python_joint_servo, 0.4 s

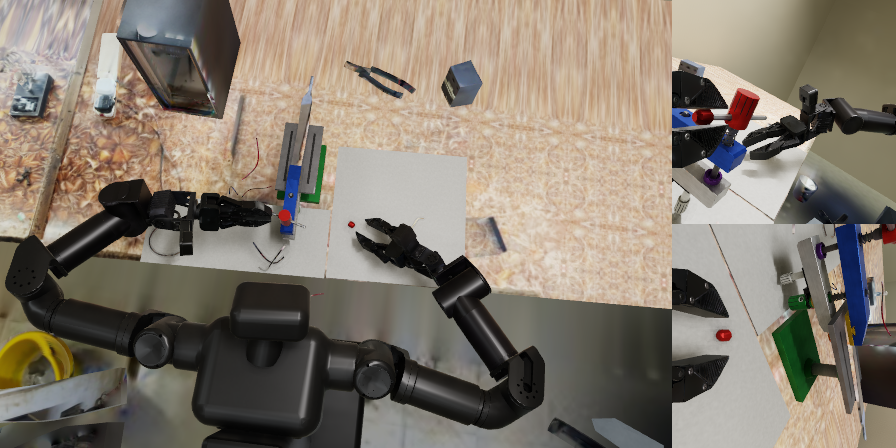R joints 63 -78 -47 -135 -59 15 24, 374 -179 51, 44 74 -50, 86 -51 0, 39. L joints 67 97 57 -122 18 -40 -18, 338 72 202, 13 -97 -19, -48 11 -87, 16. Camera -20 -146 1445, 28 3 -96, 13 -99 0
right.servo_j([1.094, -1.353, -0.814, -2.363, -1.034, 0.254, 0.416])
right.gripper.move(0.039)
left.servo_j([1.161, 1.685, 0.993, -2.128, 0.315, -0.700, -0.306])
left.gripper.move(0.016)

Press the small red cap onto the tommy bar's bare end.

right.servo_j([1.096, -1.387, -0.785, -2.353, -1.039, 0.229, 0.382])
right.gripper.move(0.032)
left.gripper.move(0.000)
